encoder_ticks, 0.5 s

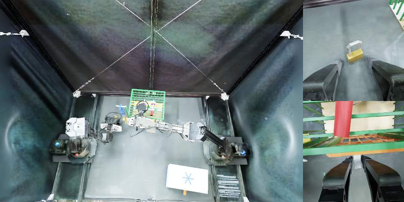R joints -9 41 -48 -17 96 85, 134 58 160, 28 -5 -96, -9 -100 2, 12. L joints 11 16 65 102 57 -169, 221 265 11, 86 -12 -49, -14 -99 -1, 44. Camera -216 10 1234, 44 -1 -90, 1 -100 2
1948,2512,1503,1859,3146,3021,12,2168,2225,2782,3209,2699,125,44

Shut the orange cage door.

1935,2527,1471,1855,3159,3021,8,2168,2225,2782,3209,2699,125,44
